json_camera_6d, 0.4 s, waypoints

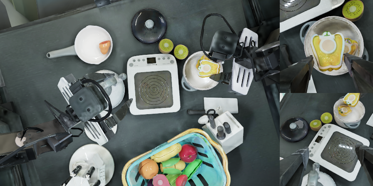R -45 -8 547, 69 -47 55, 57 82 -2, 60. L 201 -64 663, -44 3 90, 26 -95 16, 40. Camera 788, 0 -3 -100
{"right": {"position": [-0.045, -0.008, 0.547], "rotation": [0.438, -0.330, -0.836, 0.573, 0.819, -0.023], "gripper": 0.060}, "left": {"position": [0.201, -0.064, 0.663], "rotation": [-0.863, -0.299, -0.408, 0.256, -0.954, 0.159], "gripper": 0.040}}

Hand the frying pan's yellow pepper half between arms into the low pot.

{"right": {"position": [-0.048, -0.012, 0.549], "rotation": [0.433, -0.335, -0.836, 0.579, 0.815, -0.027], "gripper": 0.060}, "left": {"position": [0.201, -0.064, 0.665], "rotation": [-0.868, -0.289, -0.405, 0.249, -0.957, 0.149], "gripper": 0.024}}
